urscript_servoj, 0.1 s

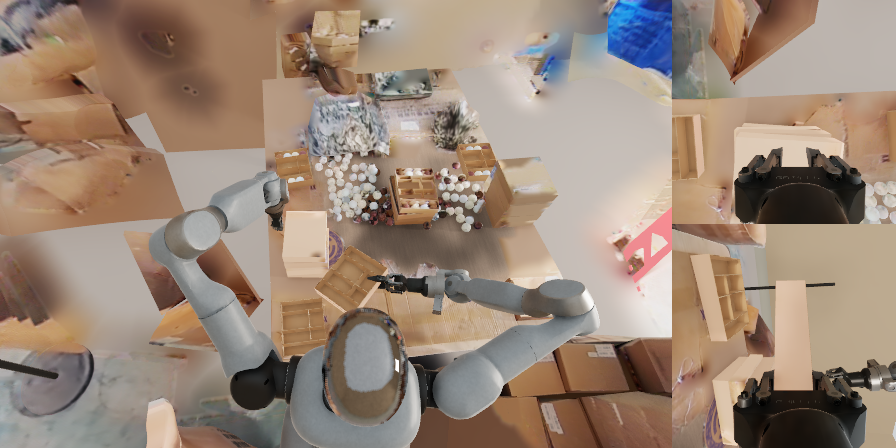R joints 34 35 -120 104 -37 22 46, 366 -55 236, 9 98 -17, 4 17 99, 45. L joints 112 60 -46 -89 114 -23 -43, 553 284 263, 16 3 -99, 98 15 16, 33. Camera -108 40 1422, 51 3 -86, 7 -100 0
servoj([0.5917, 0.6157, -2.0932, 1.8185, -0.6506, 0.3795, 0.8113]) # right
rq_move(142) # right
servoj([1.9562, 1.0516, -0.8114, -1.5561, 1.9820, -0.4070, -0.7522]) # left
rq_move(172) # left

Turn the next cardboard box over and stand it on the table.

servoj([0.6316, 0.5477, -2.1982, 1.8177, -0.7684, 0.4896, 0.8585]) # right
rq_move(255) # right
rq_move(171) # left
